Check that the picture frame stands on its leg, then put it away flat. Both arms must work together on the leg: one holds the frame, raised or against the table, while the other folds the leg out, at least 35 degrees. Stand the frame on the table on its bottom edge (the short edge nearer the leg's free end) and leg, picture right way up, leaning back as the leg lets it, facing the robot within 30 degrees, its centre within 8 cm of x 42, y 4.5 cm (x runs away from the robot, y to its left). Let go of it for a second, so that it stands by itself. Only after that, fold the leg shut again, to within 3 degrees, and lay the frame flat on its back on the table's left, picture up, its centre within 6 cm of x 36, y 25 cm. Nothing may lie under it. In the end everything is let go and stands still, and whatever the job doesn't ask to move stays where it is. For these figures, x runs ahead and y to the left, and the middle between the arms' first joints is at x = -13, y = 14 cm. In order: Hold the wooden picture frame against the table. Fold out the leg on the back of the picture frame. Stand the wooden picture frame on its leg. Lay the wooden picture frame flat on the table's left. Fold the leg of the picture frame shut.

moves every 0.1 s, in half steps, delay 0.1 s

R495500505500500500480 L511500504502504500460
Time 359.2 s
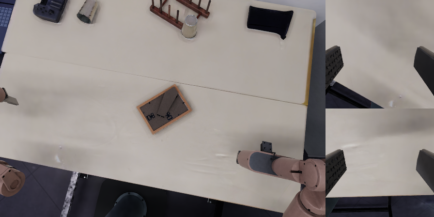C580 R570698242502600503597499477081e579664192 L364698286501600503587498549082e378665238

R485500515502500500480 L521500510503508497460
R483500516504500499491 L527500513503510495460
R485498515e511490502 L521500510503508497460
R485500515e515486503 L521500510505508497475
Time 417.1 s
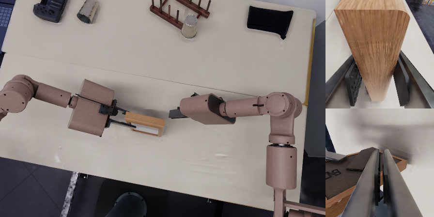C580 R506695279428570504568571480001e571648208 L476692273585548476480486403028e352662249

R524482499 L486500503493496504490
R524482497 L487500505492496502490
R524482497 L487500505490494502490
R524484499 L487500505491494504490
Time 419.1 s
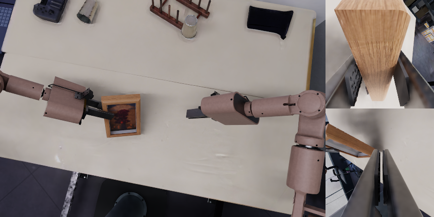C580 R518686278428570504568571481001e578643207 L456692281584550480520438424028e338662248

L473506510475484507490
L477506509481488506490
L479506507481488506490
L475508507475484507490
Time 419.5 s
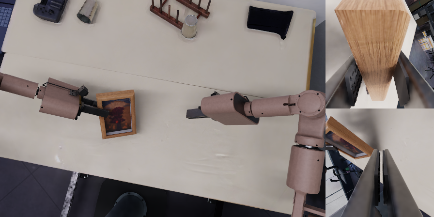C580 R518686278428570504568571481001e578643207 L452693283584551481530428438028e336661247

L479508507481486506490
L481508506481486506490
L477510509475484509490
L483508506481490506490
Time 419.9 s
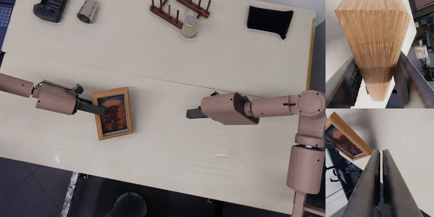C580 R518686278428570504568571481001e578643207 L447695284583553482541420455028e333661247

L483508506481488506490e499506494
L479510507473482508490e494506493
L477514507470480511490
L479516507468480511490
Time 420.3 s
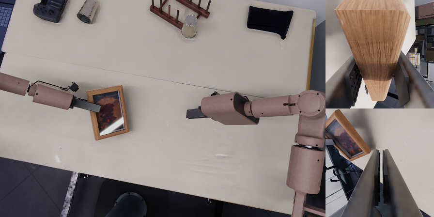C580 R518686278428570504568571481001e578643207 L443697286582554482550417476028e332661247

L481516506470480511490
L483514506469480509490
L485516505469480509490
L486516503470480511490
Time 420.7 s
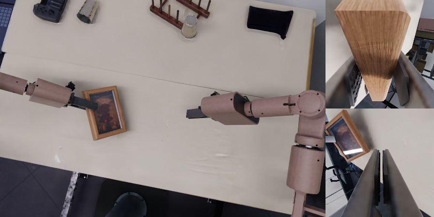C580 R518686278428570504568571481001e578643207 L440700287581556481557418504028e330661247

L488516501477484505490e500514490
L490516500485488499490e499520484
L493518497487490499490
L493516495493494495490
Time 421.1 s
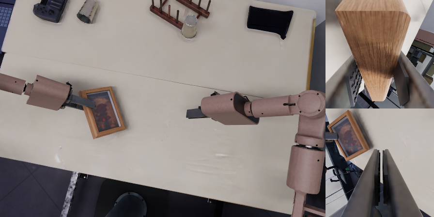C580 R518686278428570504568571481001e578643207 L437704287582555482558421520028e330663245

L493512497500498492490
L493512495502500491490
L493510495500500492490
L495510497500498492490
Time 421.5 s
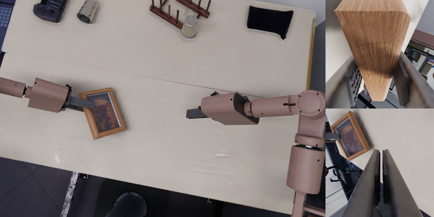C580 R518686278428570504568571481001e578643207 L436705287585550483552417520028e329666242

L495510497501498494490
L495508497501500494490
L497506497
L499504496
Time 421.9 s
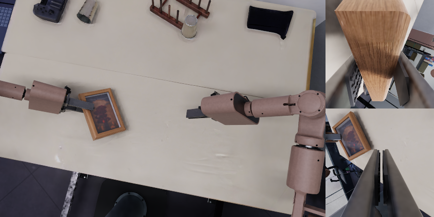C580 R518686278428570504568571481001e578643207 L435707287587547484549415519028e328668239

L498504498501500496490
L498506498501500494490
L497506497
L499504496501500496490
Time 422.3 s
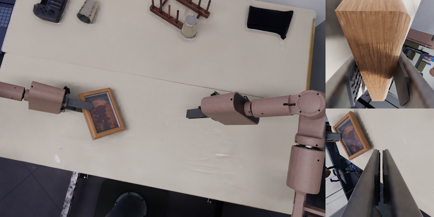C580 R518686278428570504568571481001e578643207 L434709287588544485547414519028e328669238

L499504496
L498504498499500496490
L498504498499500496490
L500504498
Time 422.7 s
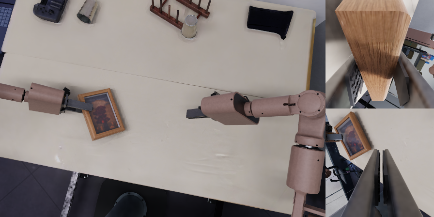C580 R518686278428570504568571481001e578643207 L434709287590542485544412517028e327670237

L499504496501500496490
L499504496
L499504496499500496490
L500504498501500496490
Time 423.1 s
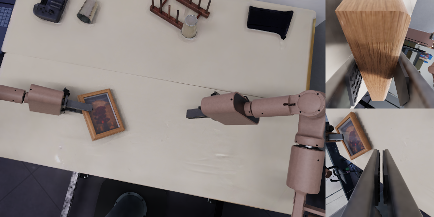C580 R518686278428570504568571481001e578643207 L434710286591540486542411517028e327671236

L500504498
hold
hold
hold
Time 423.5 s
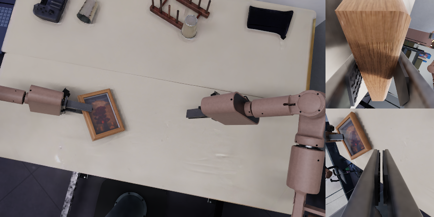C580 R518686278428570504568571481001e578643207 L434710286591539486541410516028e328672235

hold
hold
hold
hold
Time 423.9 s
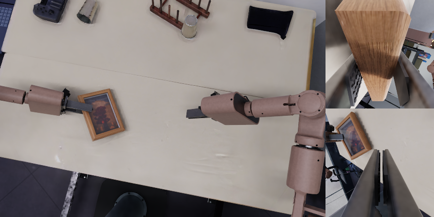C580 R518686278428570504568571481001e578643207 L434710286591539486541410516028e328672235

hold
L500500500500500498517
L500500498499500496517
L499502496505502503540
L499506494510506510537
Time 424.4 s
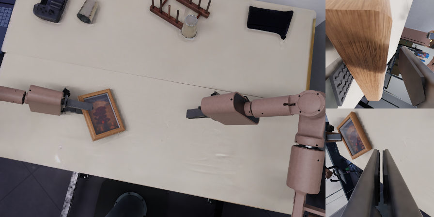C580 R518686278428570504568571481001e578643207 L434710286591538486540410515064e327672235

L500508492520510516518
L500510492525512523500
L496510493523510524500
L492508493523510520500
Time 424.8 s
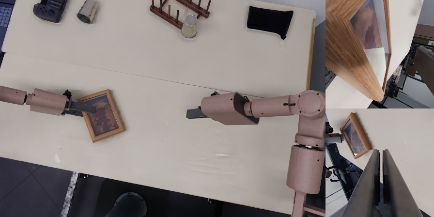C580 R518686278428570504568571481001e578643207 L434711284584553486553415499081e326670237

L483506497515506511500
L474504503505504503500
L476504503
L478500505
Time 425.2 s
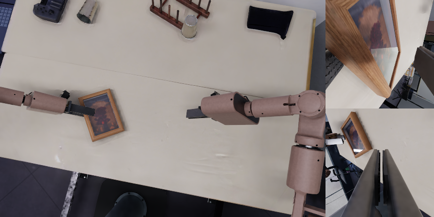C580 R518686278428570504568571481001e578643207 L431713284580558488558419492081e323668238

L474496503
L470496504e490504490
L455476508e478496492
L442456508
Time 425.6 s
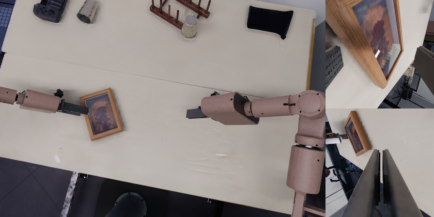C580 R518686278428570504568571481001e578643207 L425710285581558487557418492082e319666237

L441446511
L449444509
L471466506
L489490504
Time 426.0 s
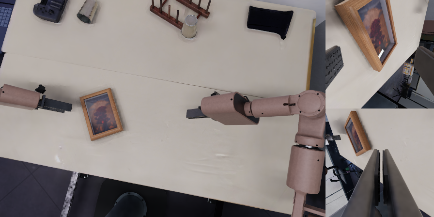C580 R518686278428570504568571481001e578643207 L415700287581558488557418491082e314663237

hold
hold
hold
hold
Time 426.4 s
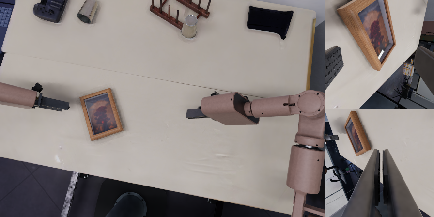C580 R518686278428570504568571481001e578643207 L415700287581558488557418492082e313662237

hold
hold
hold
hold
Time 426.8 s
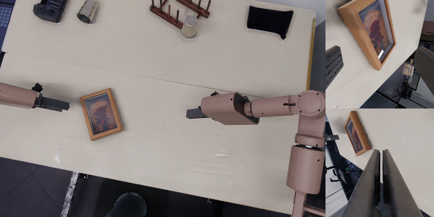C580 R518686278428570504568571481001e578643207 L415700287581558488557418492082e313662237

hold
hold
hold
hold
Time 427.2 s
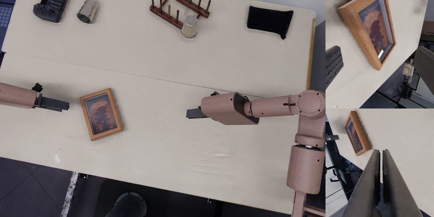C580 R518686278428570504568571481001e578643207 L415700287581558488557418492082e313662237

done
